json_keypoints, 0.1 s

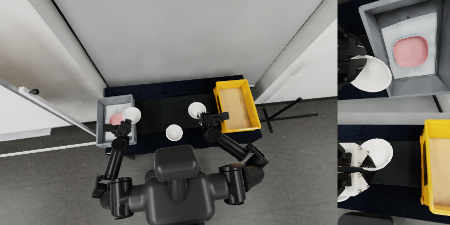R 458 -237 180, 36 2 -93, -93 -5 -36, 9. L 471 273 192, 44 -8 -89, 88 -16 45, 8. Camera 45 17 1477, 35 -2 -94, -11 -99 -2
{"right": {"points": [414.9, -239.5, 291.7, 471.7, -236.1, 185.1, 444.9, -237.6, 174.6]}, "left": {"points": [418.4, 282.2, 299.6, 483.7, 270.5, 198.7, 459.2, 274.9, 186.2]}}

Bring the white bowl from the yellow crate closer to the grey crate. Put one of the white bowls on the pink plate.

{"right": {"points": [418.2, -206.5, 284.9, 473.5, -200.2, 177.8, 449.4, -202.8, 168.4]}, "left": {"points": [420.5, 298.0, 297.9, 484.5, 289.0, 195.9, 462.4, 292.5, 184.8]}}
